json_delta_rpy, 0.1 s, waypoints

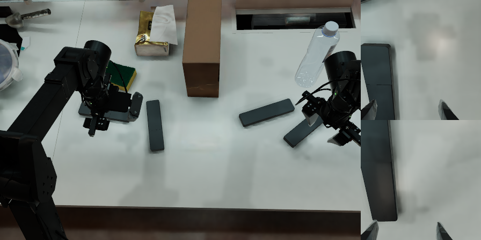R 341 -286 81, -3 0 -100, -77 -63 2, 53. L 378 251 83, -2 0 -100, -99 14 2, 53. Camera -1 4 864, 43 7 -90, 3 -100 -6

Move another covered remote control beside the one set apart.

{"right": {"position": {"x": -1.0, "y": -0.2, "z": 0.5}, "rotation": {"roll": 0.3, "pitch": 0.1, "yaw": -0.2}, "grip": 0.63}, "left": {"position": {"x": -7.7, "y": 0.5, "z": 4.5}, "rotation": {"roll": 0.3, "pitch": -0.1, "yaw": -0.6}, "grip": 0.64}}
